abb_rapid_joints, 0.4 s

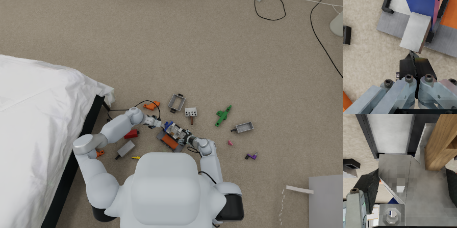R joints -68 84 27 84 153 11 48, 407 -60 73, 45 58 -68, -79 61 0, 69. L joints 13 -58 51 -65 3 -3 41, 475 68 73, 8 -49 -87, -92 30 -26, 0. Camera 43 -14 1495, 34 0 -94, 1 -100 0
T_ROB_R: MoveAbsJ [-68.2,84.3,26.8,84.3,152.7,11.1,47.8], vmax, fine, tool0;
T_ROB_R: g_MoveTo 69.0;
T_ROB_L: MoveAbsJ [12.7,-57.6,50.6,-65.4,3.3,-3.4,41.4], vmax, fine, tool0;
T_ROB_L: g_MoveTo 0.0;

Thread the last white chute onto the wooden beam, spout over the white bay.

T_ROB_R: MoveAbsJ [-67.5,83.6,24.9,83.8,153.6,11.9,46.4], vmax, fine, tool0;
T_ROB_R: g_MoveTo 56.4;
T_ROB_L: g_MoveTo 0.5;
